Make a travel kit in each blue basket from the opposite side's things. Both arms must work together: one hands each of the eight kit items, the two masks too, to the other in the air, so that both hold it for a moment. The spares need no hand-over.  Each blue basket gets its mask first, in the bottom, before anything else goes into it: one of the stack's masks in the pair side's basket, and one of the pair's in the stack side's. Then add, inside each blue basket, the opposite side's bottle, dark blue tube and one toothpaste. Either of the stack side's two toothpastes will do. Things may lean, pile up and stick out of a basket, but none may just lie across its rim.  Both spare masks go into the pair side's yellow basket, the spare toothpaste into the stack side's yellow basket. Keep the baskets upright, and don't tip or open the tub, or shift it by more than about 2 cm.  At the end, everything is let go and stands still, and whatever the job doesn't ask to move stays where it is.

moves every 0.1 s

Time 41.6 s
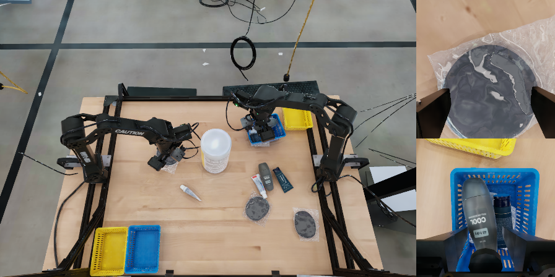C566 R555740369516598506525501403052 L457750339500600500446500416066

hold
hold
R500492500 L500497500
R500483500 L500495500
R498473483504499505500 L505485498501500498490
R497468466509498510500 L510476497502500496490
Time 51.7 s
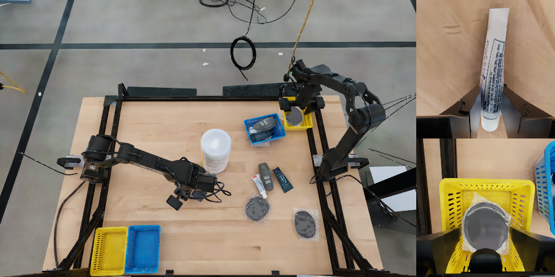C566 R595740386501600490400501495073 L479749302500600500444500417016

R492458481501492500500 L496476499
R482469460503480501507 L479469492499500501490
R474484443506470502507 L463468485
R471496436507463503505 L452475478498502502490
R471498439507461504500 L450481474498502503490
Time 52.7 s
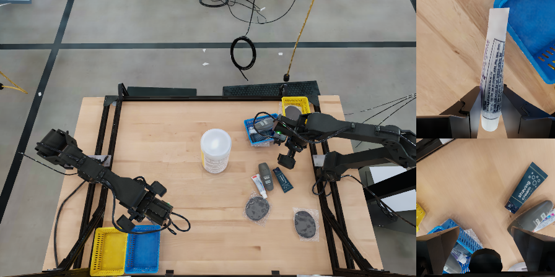C566 R572729335487599505464500407079 L441729278489599495439489422016

R476502446504460508500 L453497462498505509490
R476502444504459508500 L454497461499505511490
R475502443504459508500 L455497459501506513490
R473502439503460509500 L459498462503506513490
R472502436502461509500 L462499465504506512490
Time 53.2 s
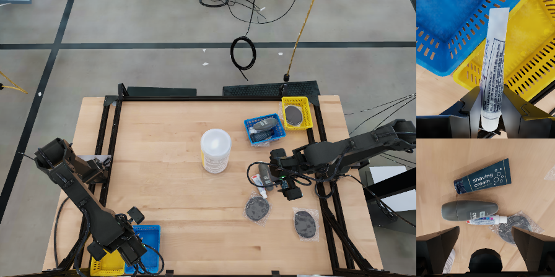C566 R560730306472596495533505406079 L420728258470595498435478428016

R473502437501466508500 L472499476504504508490
R474502441501472507500 L481500485503502505490
R482501458500482505500 L492500494
R489501473500489503500 L498500498
R495501489500496500500
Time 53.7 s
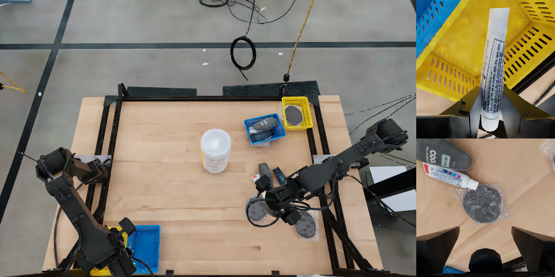C566 R551731285467593485563509423079 L414728252464593501434476429016

R498500495
hold
hold
hold
R494505500501500499500 L499509500
R488509501502500498500 L497517499
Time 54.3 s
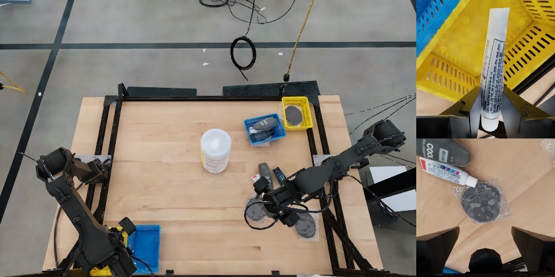C566 R549733284469594486564509423079 L413730252464593502434476429016

R484520501505500490500 L496529497
R482530501508500483500 L496537495
R489533500509500479500 L496532496
R496531500509500479500 L497523497
R500523500506500487500 L499512498
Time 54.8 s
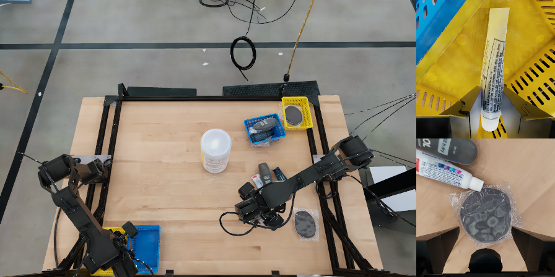C566 R544746285497600499565501424079 L411743251464593502434476429016

R500516500502500495500 L499508499
R500510500 L500503499500501500514
R500506500 L500501500500501500510
R500502500500499500460 L500500500500500500508
R500501500500499500460
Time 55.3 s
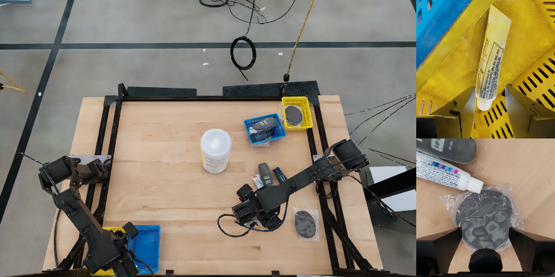C566 R544750285499600500565501424067 L411745251464593502434476429025

R500500500500500500460
R501500500500500500460
R500500500500500500460
R500500500500500500460
R500498500 L501491501
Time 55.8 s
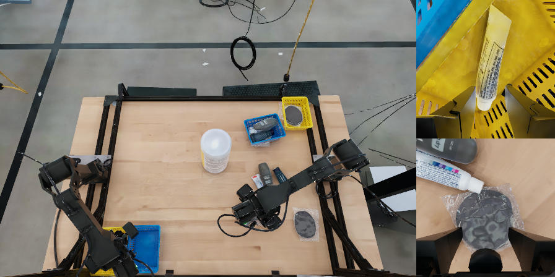C566 R544750285499600500566501424066 L411745251464593502434476429025

R501495500 L502483503
R497486500500500503490 L513467505498500497500
R492479500499500506490 L522456508496499494500
R479478500497503518490 L547463511489496483540
R470481499496504528490 L567476513483494474540
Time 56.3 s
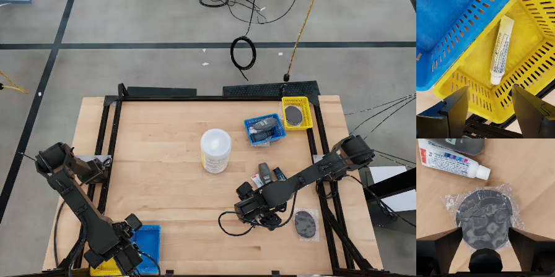C566 R541743285489599498565505424066 L420730254472596496434477429037

R469483500495506532490 L574486514480491466540
R473483500494507532490 L571488515480489463524
R477484499492508531490 L564490516482487463512
R479484499491508529490 L562490516483485463500
R482485500491507527490 L555491516485484465500
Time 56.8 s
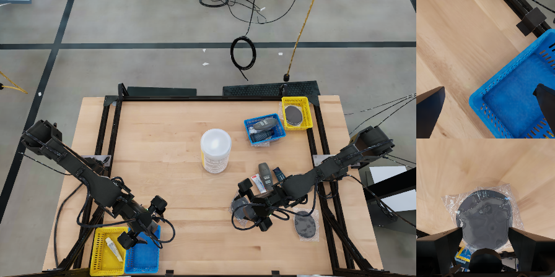C566 R527736284438578491546526415066 L455725261536587466439495421080

R483484500491508526490 L551491517487483466500
R486484500490508524490 L546492516489483470500
R487484500489508523490 L543493516489483472500
R489484501489507522490 L541493517490484475500
R490483501489507522490 L539495516491484476500
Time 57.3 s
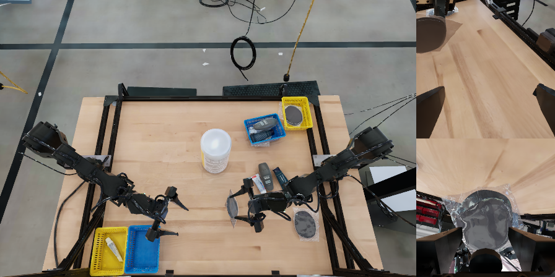C566 R519727284409540490520524405066 L480721270585544472466506406080

R491481500487507521490 L541494518492483477500
R493479500486508521490 L542495519492483477500
R494476500486507520490 L547494522492483478500
R494475500486507520490 L550494523491483479500
R494479501489505515490 L539494517494488485500
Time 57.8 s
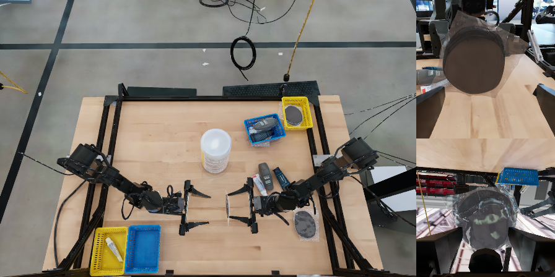C566 R514716283400505497503504400066 L503719281600506496496501400080

R495484500492504510490 L526497511497493491500
R497491500496502504490 L512498504499497496500
R499497500 L504499501
hold
hold
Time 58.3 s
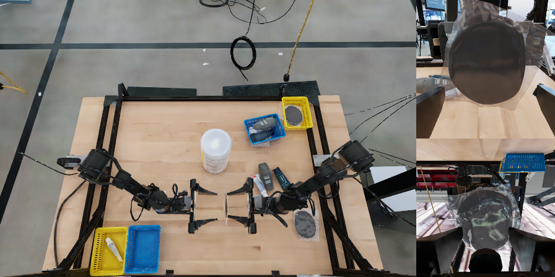C566 R513713283400499500500500400066 L508719282600501500500500400080

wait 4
L504500501
L507500500
L512500500
L516500500
L515500500
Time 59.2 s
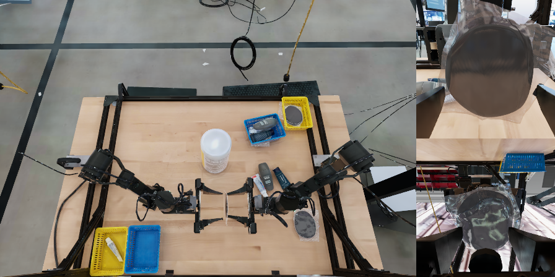C566 R513713283400499500500499400066 L513718283600501501501499400080

L511500499
L507500500
L504501500
L502501500500501500460
L501501500500501500460
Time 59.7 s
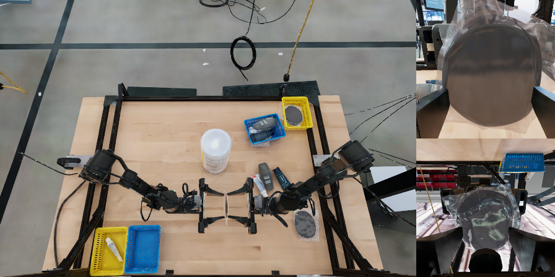C566 R513713283400499500500499400066 L516719283600501501501499400068

L500500500500500500460
L500500500500500500460
L500501499500500500460
L500500499500500500460
hold
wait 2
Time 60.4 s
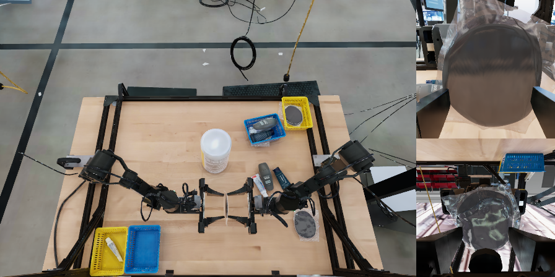C566 R513713283400499499501499400066 L516719283600501501501499400067

R499500500500500501515
R499499500500500501515
R508500500500500500513 L491500500
R517501499 L483501501
R525508510496499492500 L469507489507504508490
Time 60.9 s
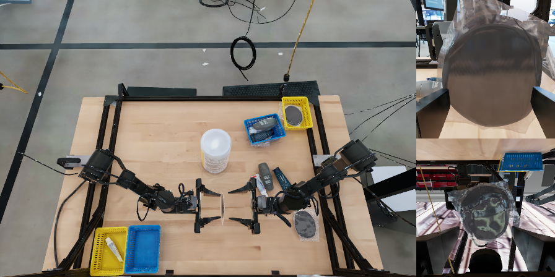C566 R517712284400499499501498400079 L511719282600502499499500400067

R529514521493499486500 L460510474515509516490
R528517523490500482475 L459510472520514521490
R526514518489500481475 L462510477522515522490
R525511515488502481484 L465507482522516521490
R525511514488503481500 L465508483522516521490
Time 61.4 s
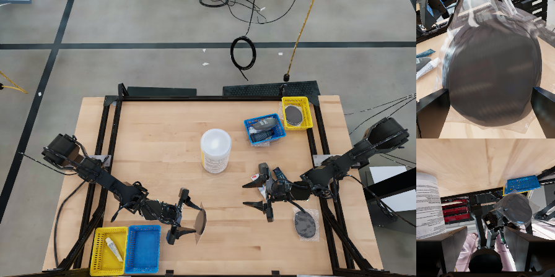C566 R529718293404526499497483401055 L493724271592537484474526407067

R526510513487505481500 L467507486522517521490
R526510513486506480500 L467507486522518522490
R530511514485509478500 L465507487523520523490
R532512516484511476500 L463507486524522523490
R538513516481514474500 L461506486524523524490
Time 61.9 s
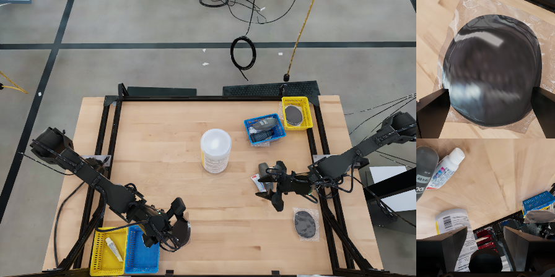C566 R545723301422562502469464412055 L474727263558579480429537440067

R543513518479518472500 L459507486525523525490
R550515521480520472500 L456507486525523526490
R555516523480522473500 L453508486524524526490
R557516523484520477500 L452507485522522524490
R556515522487519480500 L450508485520520524490
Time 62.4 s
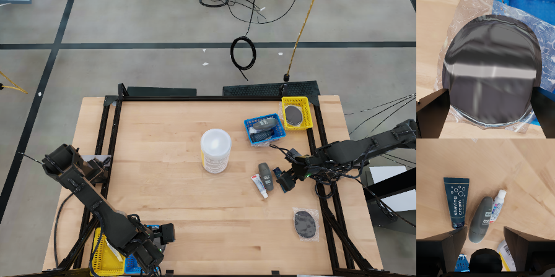C566 R568729311454589500428462441055 L453730257516599499403515482067

R533510513493510489500 L470505491512512514490
R511504504497503496500 L490501497504504505490
hold
hold
hold
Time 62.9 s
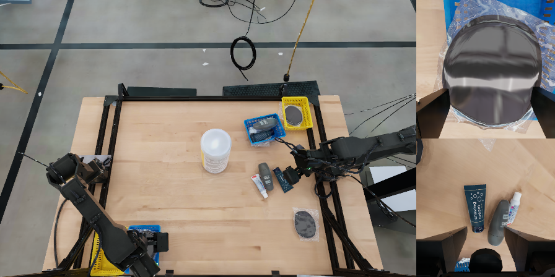C566 R576730315462593498420466450055 L446731254503600508400504492067

hold
R498506501500500497500 L495501498501502501490
R495512502501501494500 L489502497502503502490
R493520503501501484500 L489509497503503503490
R493525504502502476500 L491515497503502503490
R495530504501502476500 L495524498
